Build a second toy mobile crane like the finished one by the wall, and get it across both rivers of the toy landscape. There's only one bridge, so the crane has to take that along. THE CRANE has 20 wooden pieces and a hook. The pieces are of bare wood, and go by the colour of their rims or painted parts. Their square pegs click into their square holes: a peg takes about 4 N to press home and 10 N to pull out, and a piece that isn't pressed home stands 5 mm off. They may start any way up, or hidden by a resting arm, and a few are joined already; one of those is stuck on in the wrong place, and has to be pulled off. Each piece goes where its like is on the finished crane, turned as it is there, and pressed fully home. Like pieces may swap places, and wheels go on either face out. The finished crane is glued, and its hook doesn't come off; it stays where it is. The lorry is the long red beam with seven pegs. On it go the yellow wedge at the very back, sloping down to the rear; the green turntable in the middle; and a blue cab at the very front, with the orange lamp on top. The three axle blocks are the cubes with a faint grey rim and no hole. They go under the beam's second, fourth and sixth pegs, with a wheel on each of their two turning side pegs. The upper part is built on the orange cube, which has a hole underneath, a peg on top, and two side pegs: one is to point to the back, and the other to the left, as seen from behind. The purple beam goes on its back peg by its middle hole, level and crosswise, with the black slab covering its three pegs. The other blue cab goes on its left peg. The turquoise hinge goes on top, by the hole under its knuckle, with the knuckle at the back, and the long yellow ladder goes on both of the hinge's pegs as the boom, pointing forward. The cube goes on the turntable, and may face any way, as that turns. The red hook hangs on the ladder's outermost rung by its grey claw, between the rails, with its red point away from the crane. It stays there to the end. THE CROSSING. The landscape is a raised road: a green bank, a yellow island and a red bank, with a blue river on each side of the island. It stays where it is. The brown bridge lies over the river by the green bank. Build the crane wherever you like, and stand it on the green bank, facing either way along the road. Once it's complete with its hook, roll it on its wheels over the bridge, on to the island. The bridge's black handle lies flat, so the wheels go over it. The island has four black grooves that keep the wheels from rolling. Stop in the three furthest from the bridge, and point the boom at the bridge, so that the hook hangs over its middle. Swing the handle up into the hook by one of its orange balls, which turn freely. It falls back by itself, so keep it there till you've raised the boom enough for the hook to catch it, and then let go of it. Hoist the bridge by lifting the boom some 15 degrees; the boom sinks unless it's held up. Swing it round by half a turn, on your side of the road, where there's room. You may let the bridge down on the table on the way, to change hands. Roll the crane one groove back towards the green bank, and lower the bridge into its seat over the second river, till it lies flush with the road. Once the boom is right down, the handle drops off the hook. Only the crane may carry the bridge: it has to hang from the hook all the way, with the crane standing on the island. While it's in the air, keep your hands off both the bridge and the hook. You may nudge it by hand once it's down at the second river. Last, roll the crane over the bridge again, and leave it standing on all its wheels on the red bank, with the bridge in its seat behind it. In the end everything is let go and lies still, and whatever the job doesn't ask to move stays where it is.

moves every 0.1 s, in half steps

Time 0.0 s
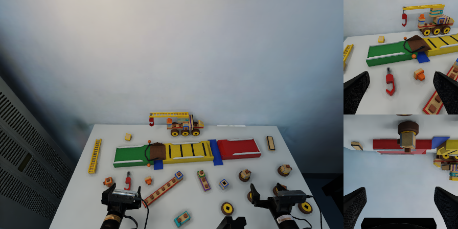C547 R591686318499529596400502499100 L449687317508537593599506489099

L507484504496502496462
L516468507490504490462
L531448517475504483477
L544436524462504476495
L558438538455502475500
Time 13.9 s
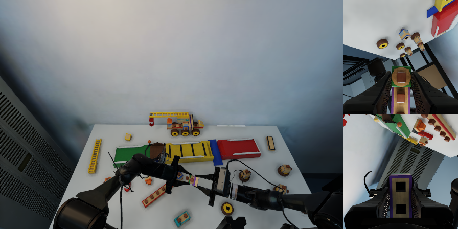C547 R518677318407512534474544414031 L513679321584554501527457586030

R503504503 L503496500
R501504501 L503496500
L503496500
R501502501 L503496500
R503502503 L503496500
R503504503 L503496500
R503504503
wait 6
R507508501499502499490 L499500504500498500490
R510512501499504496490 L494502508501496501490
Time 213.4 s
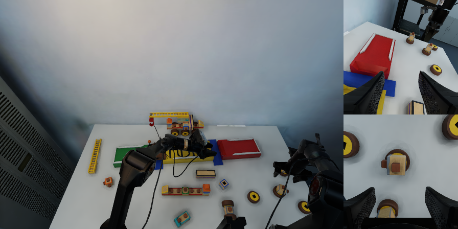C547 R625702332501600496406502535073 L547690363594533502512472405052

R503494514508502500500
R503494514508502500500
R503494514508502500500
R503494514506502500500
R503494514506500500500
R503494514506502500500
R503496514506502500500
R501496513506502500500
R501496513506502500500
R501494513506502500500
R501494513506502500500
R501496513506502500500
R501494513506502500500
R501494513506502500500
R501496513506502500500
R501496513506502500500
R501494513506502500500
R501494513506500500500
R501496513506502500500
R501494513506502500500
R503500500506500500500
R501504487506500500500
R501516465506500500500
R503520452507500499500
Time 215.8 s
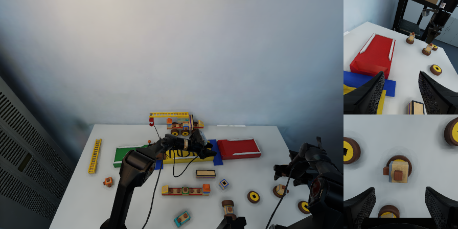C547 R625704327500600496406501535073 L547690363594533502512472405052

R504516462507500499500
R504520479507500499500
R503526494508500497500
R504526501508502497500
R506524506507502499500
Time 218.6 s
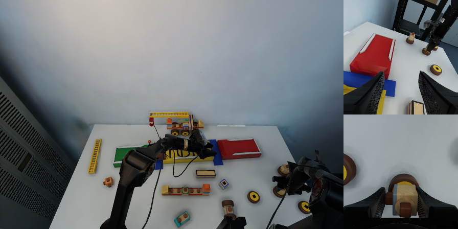C547 R625715322500600498406500535043 L547690363594533502512472405052

R501500507
R501500507
R503500506
R503500506
R501500507
R501500507
R501500507
R501500507
R503500506
R503500506
R501500504
R501492504 L489492483506504500523
R501486504 L477484466513508501523
R501466507504496496490 L453470428530516501511
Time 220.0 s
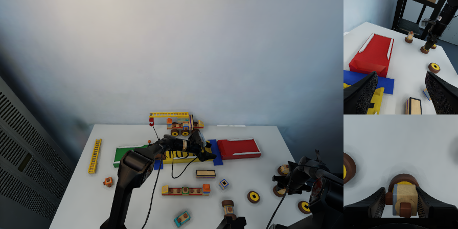C547 R625715323500600500406500535043 L545689359594534502510476404074

R501446507504490493490 L436460397542524503500
R499448521508468483490 L428460374550530504500
R497460531513448473490 L425464366551532503500
R493472544517432463490 L425478360550532501500
R492478551521424459490 L426486359548530500500
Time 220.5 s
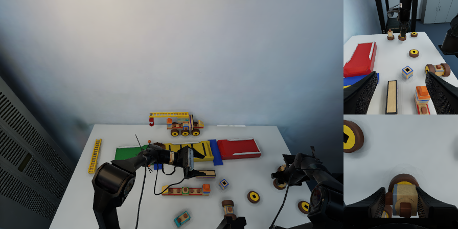C547 R624708329512599510401511509043 L530681334593535496492509401075

R482478555524420459490 L430496363545530500500
R473474558525418460490 L435500367542528500500
R462470561527418462490 L452504404531522500500
R452466562527418462490 L470504436520514500500
R439464558528418463490 L486504469508508500500
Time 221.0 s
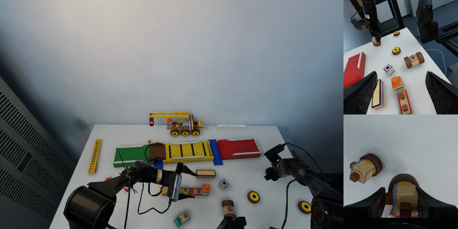C547 R617704341522590537416537460043 L519680313593536491478532408075

R429462557530418465490 L494504486
R417460550531418466490 L496504493
R408458544531416469490 L497504494
R397456533532416470490 L499504493
R390456526532416470490 L499504493
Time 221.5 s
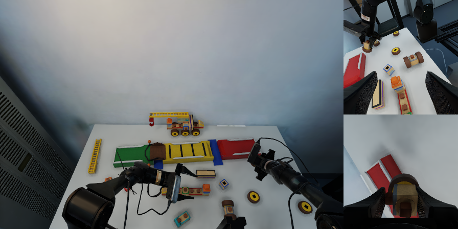C547 R601699350512578561454559434043 L519680313593536491478533408075

R380456513535418473490 L499504493
R374456505537416474490 L499504493
R368456488537416477490 L499504493
R364456475538416479490 L499504493
R364458458538416482490 L499504493
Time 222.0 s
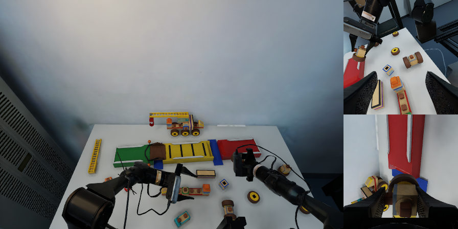C547 R573691350478561576509579440043 L519680312593536490477533408075

R363460445538416484490 L499504496
R365462428538416487490
R368464414540416489490
R375468396540416491490
R382470383538416493490
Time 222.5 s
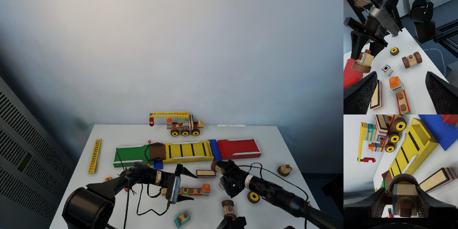C547 R546685335440546565542588477043 L518680312593536490477533408075

R396472369538416496490
R406474359538418498490
R430480380530434501490
R452484404523450503490
R474488443514470503490
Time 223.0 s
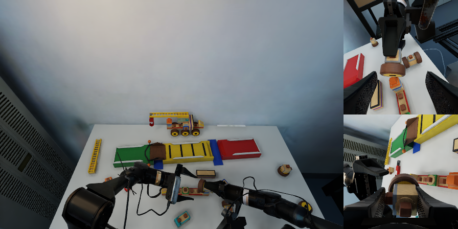C547 R530682313415536538544588515043 L518680312593536490477533408075

R489492469508484500490
R497494483506492500490
R500496489
R500496492
R499496490
R499496490
R499496490
R500496492
R500496492
R500496492
R500496492
R500496492
R500496492
R499496490
R499496490
R499496490
R500496492
R500496492
R500496492
R500496492
R500496492
R499496490
R499496490
R500496492
R500496492 L503502503
R500496492 L507504504
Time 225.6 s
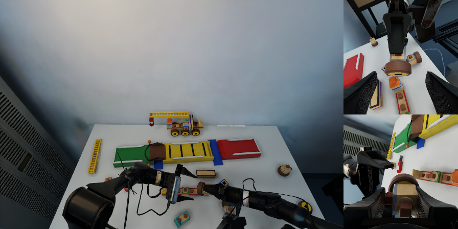C547 R529681311414535536544588519043 L518680312592537489477532408075

R499496490 L514510508
R500496492 L523512514499500499500
R500496492 L531510514
R500496492 L533506513
R499496490 L528502511
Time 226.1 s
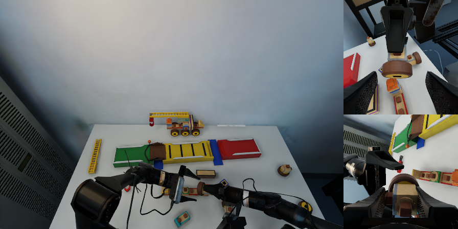C547 R529681311414536536544588519043 L522684312592536487475530408075

R499496490 L525502511
R500496492 L523500511
R500496492 L523502511
R500496492 L523502511
R500496492 L523500511
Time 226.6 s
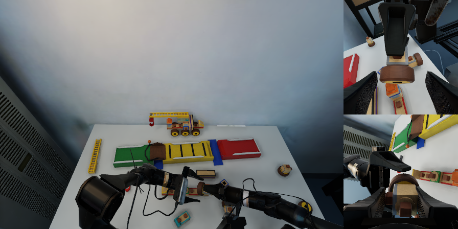C547 R529681311414536536544588519043 L526685312592536487475530408075

R500496492 L520500511
R500496492 L516498510
R499496490 L511496511
R499496490 L509496511503496500460
R500496492 L509496511503496500460
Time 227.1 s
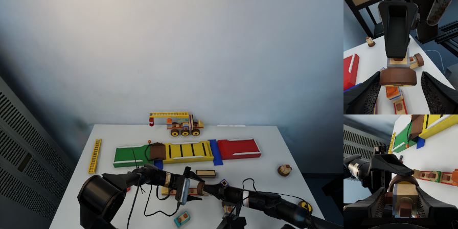C547 R529681311413536535544588520043 L527685312592536488476530408056

R501496493 L509494511503496500460
R501494496 L507496507503498500460
R501494496 L507496507503498500460
R501494496 L507496507503498500460
R501494496 L507496507
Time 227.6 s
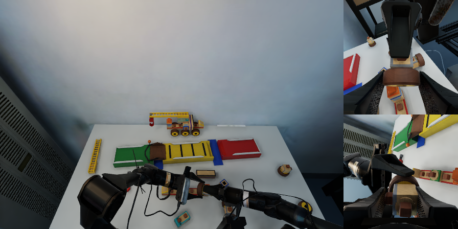C547 R529681311413536535544587520043 L527685312593536488476530408051

R501496496 L506496508
R499496496 L504496507
R499496496 L504498507
R499496496 L501498507
R497496497 L501498507
R497496497 L501498507
R497496497 L501498507
R497496497 L501498507
R497496497 L501498507
R497496497 L501498507
R497496497 L501498507
R497496497 L501498504
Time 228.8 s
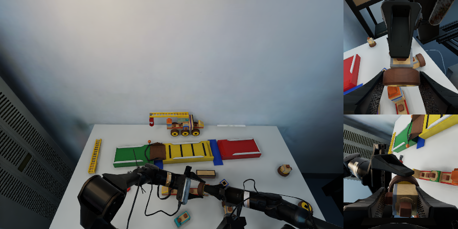C547 R530681311414535536544587520043 L528685312592536488476531408051

R497498497 L501498504
R497498497
R496498496
R496498496
R496498496
R496498496
R496498496
R496498496
R496498496
R497498494
R497496494
R496498496
R497498494499498501524
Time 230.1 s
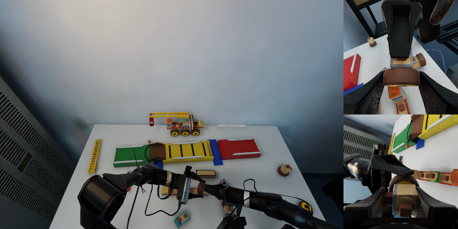C547 R530681311414536536544587520044 L528685313592537489476531408051

R497496494499498501524
R497496494499498501519
L499500493
R506502506 L499500490
R508502506 L499500490
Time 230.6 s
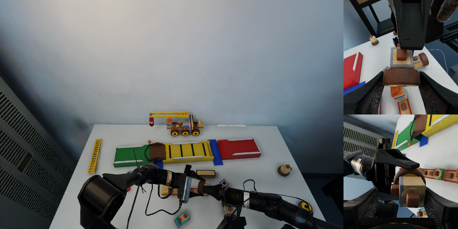C547 R529680309412534534542588520065 L528685314593537491479531407051

R521498499 L499500490
R533494496 L499500490
R545492500497508497518 L493500499500502500490
R554494503493512499518 L486500509500498500490
R560496542480534506508 L466498540497488500490
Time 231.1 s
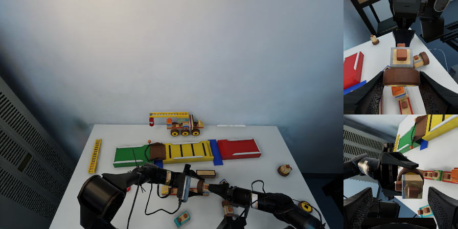C547 R534676309413532536541589520082 L527685315593537491479531407051

R561498575470552510500 L449496562497478500490
R568500602463568517500 L458496551497482500490
R578498617460578520500 L472496528497490500490
R589500620458584526500 L487496507
R596506616456584527500 L496494499
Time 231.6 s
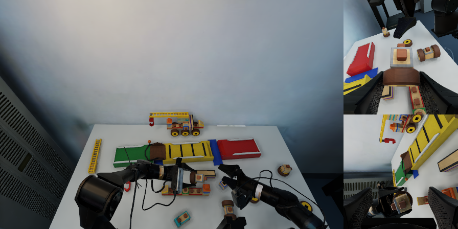C547 R546674325428533561530594486082 L520685324593538502489530405051

R605512604456584530500 L499494496
R609516594458584531500 L499494496
R613522582459584533500 L500494497
R616526570459584535500 L500494497
R618530555460582537500 L500494497
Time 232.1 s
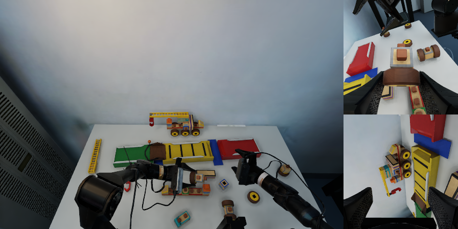C547 R564676342458539582491588453082 L520685324593538501489530405051

R619534545460582537500 L500494497
R615538532462582538500 L500494497
R613540522463582540500 L500494497
R610544508463582540500 L500496497
R605546500465582541500
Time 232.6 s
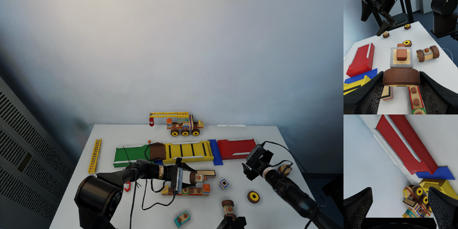C547 R586684349493556583438563453082 L520685324593537501489529405051

R598550487465582541500
R592552479466582540500
R585552469466582540500
R581550462466582540500
R569550453466582540500
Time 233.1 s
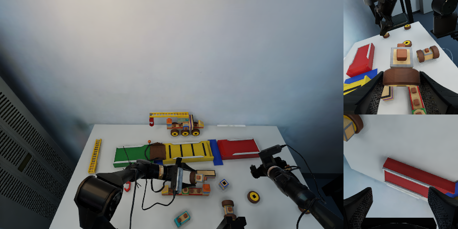C547 R601693344515573566406532486082 L520685324593537501489530405051

R558550448466582540500
R548550440466582540500
R539548435466582540500
R528544432466582540500
R517542429465580538500
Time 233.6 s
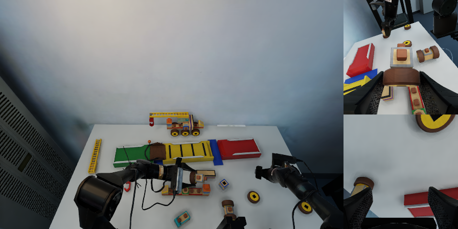C547 R607702334520590540406506535082 L520684324593537501489530405051

R504536428463580540500
R496532428462580538500
R484526428460580540500
R476520428460578540500
R477514441466564531500
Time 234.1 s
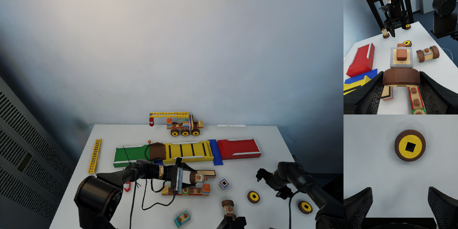C547 R604706322508599511437496577082 L520684324593537501489530405051

R480508452470548524500
R490504467480528514500
R497502477484516507500
R501502482489508503500
R503502483490506501500
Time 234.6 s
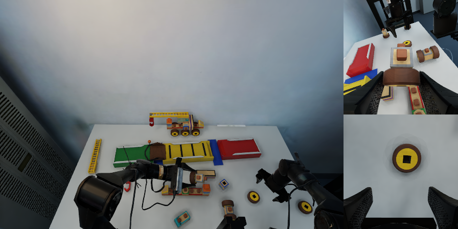C547 R602707319501600504450497586082 L520684324593537501489530405051

R504502484490504501500
R504502484492504500500
R504502484492502500500
R504502484492502500500
R504502484490502501500
R504502484490502501500
R504502484492502500500
R504502484492502500500
R504502484492502500500
R504502484493502501500
R504502484492502500500
R504502484492502500500
R504502484492502500500
R504502484493502501500
R504502484493502501500
R504502484492502500500
R504502484492502500500
R504502484492502500500
R503502483492502500500
R504502484493502501500
R504502484492502500500
R490506484492502500500
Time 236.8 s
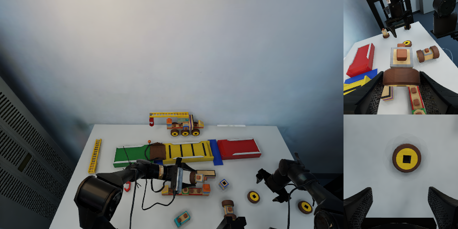C547 R602707319501600504450497587082 L520684324593537501489530405051

R479512484492502500500
R456522485492502503500
R445530482490504501500
R455528483492504500500
R473534485492504500500
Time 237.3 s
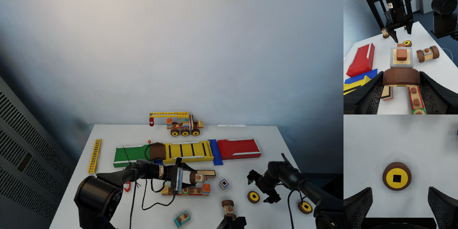C547 R592710319500600503450498586082 L520684324593537501489530405051

R487538484492504500500
R494538483492504500500
R499536484493504499500
R503532483493502499500
R504528484493502499500
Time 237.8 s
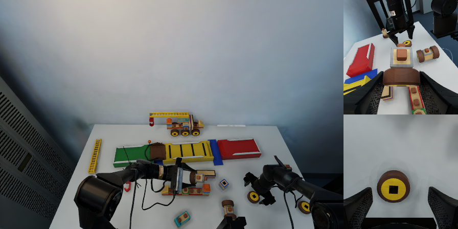C547 R590716319500600503451497587082 L520684324593537501489530405051

R506526483492502500500
R506522483492502500500
R506522483492502500500
R506522483492502497500
R507518482492500497500
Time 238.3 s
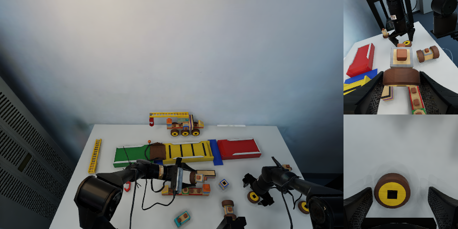C547 R590720320500600503451497587082 L520684324593537501489530405051

R506514480492502497500
R507510482490500499500
R507508482490500499460
R507506482492500497460
R507506482493500499460
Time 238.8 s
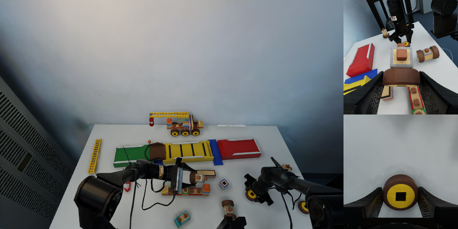C547 R590720320500600503451497587051 L520684324593537501489530405051

R507506482493500499460
R507506482493500499460
R507506482493500499460
R507506482493500499490
R507506482493500499490
R507506482493500499490
R507506482493500499490
R507506482493500499490
R507506482493500499490
R506506483493500499490
R506506483493500499490
R506504486493500499490
R506498486493500499490 L484492490508496500490
R506490486493500499490 L469484477516494501490
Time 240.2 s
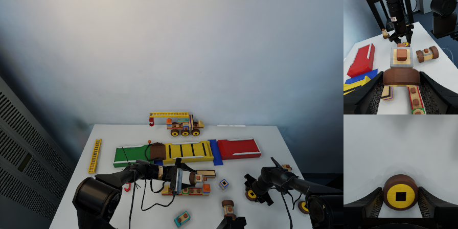C547 R590720319500600502451498587051 L519683322593537502489531406051

R508470491497496497490 L442478456527490504490
R510448504503494494490 L422476445538484507490
R517446545525478486490 L433488453531486508490
R523450579544464479490 L453500470523490508490
R516452603557450474490 L477508492511494506490
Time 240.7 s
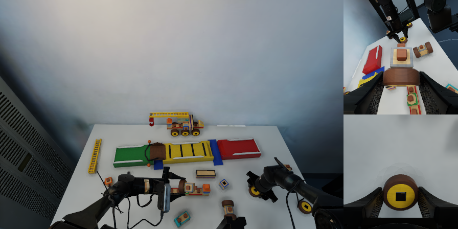C547 R593713324506599514441492581051 L508678312592536514494549413051

R503448616565442474490 L489508503506494506490
R482440612568438477490 L493508507504496504490
R465434603566436479490 L494508508501496504490
R441426591565432483490 L496510507
R424420579564430487490 L496510507
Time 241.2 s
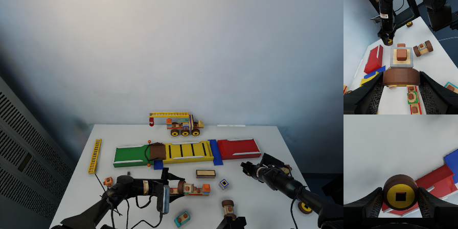C547 R588703344503581558412475539051 L507678312592536515494550414051

R407416560559428491490 L496508507
R393412543558426493490 L496508507
R380414519555424496490 L496508507
R373414500554422497490 L496508507
R367420475551420500490 L496508507
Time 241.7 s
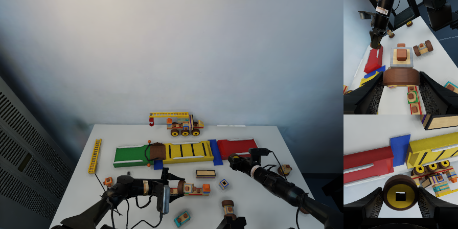C547 R569690350473558577405472487051 L507678312592537515494550414051

R364422455547418501490 L496508507
R367430427542416503490 L496506504
R371436408541414504490 L497504503
R382446386534416506490 L499504501
R392452373531416506490
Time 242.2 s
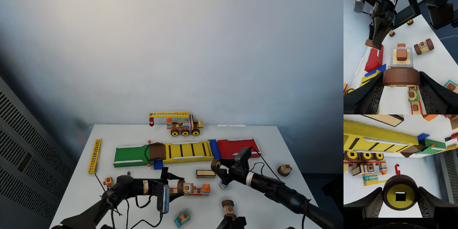C547 R543678336430537561431482430051 L507679313591537517495550414051

R411460360527418507490
R425468355523420508490
R436480383517436506490
R442488417513454504490
R455494461508476503490
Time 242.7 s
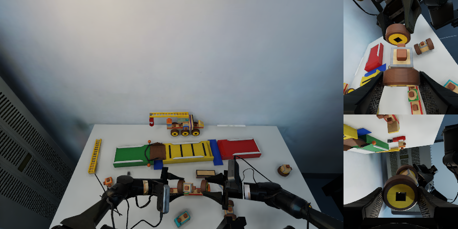C547 R526674309406528521476491403051 L507679313591538517495550414051

R467498490506490503490
R480494506
R490494513
R494492514
R496492513
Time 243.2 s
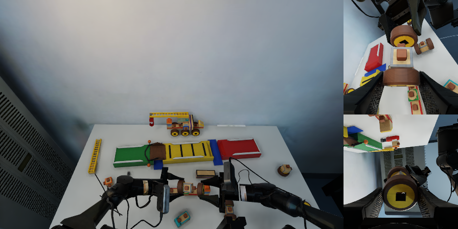C547 R523674308405527518480492402051 L507679313591538517495550414051

R497492511
R497492511
R496492513
R496492510
R496492510
R497490511
R497490511
R497492511
R496492510
R496492510
R496490510
R497492511
R497492511
R497490511
R496490510
R496492510
R496492510
R497490511
R497490511
R497490511
R496490510
R496490510510500499490
R497492508517498497490
R496492507527494496490
R497492506535492496490
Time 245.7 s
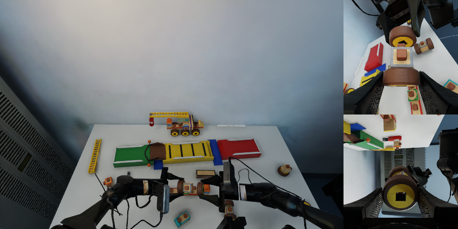C547 R523674308406527518481501402051 L507679313591538517495550414051

R496492504540490494490
R496492504541490493490
R496492504540492494490
R494492506540492494490
R496490507540492494490
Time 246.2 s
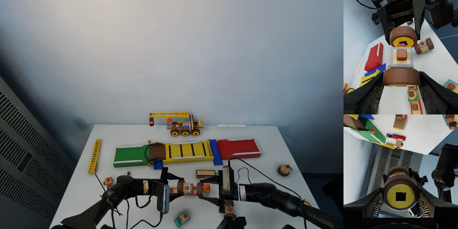C547 R522674308406527518490527404051 L507679313591538517495550414051

R497490506538492493490
R497490506538492493490
R496490507538492493490
R494490506530494496490
R492490506518498499490
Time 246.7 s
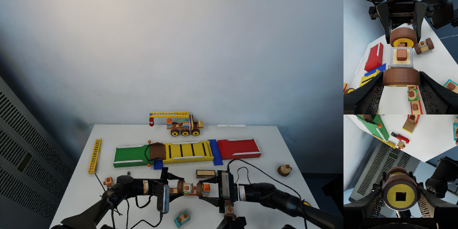C547 R522675308406529518498547412051 L507679313591538517495550414051

R492490506510500501490
R494490508
R497490508
R497492508
R497492506
R497492506
R497492506
R497492506
R497492506
R499492507
R499492507
R497492506
R497492506
R497492506
R497492506
R497492506
R497492506
R497492506
R497492506
R497492506
R497492506
R497492506
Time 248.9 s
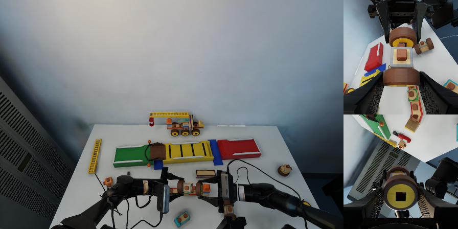C547 R521674308406528519498550413051 L507679313591538517495550414051

R497494506
R499496504
R499496504
R499496504
R497494503500498500490
R496494504500496500490
R496496501
hold
